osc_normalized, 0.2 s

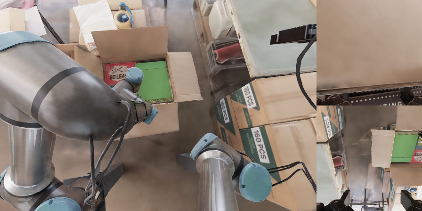R 377 -367 837, 48 2 -88, 0 100 2, 87. L 409 114 233, -20 25 -95, 7 97 24, 88. Camera 162 30 1156, 24 -11 -96, -15 -99 8

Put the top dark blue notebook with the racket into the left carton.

[0.000, 0.000, 0.000, 0.000, 0.000, 0.000, -0.99, 0.013, 0.001, -0.003, -0.004, -0.016, 0.016, -1.00]
